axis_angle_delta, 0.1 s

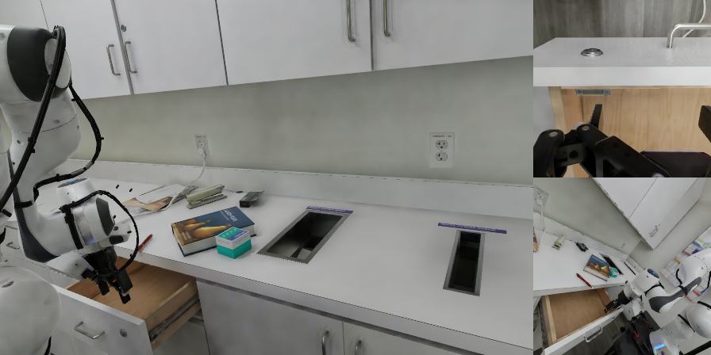R 345 266 -36, 9 1 -100, 3 100 1, 88. Camera -144 -560 506, 81 51 -28, 50 -86 -11

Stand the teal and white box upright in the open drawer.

position: 2.5 -2.5 6.9; rotation: -0.09 -0.07 0.99 6.9
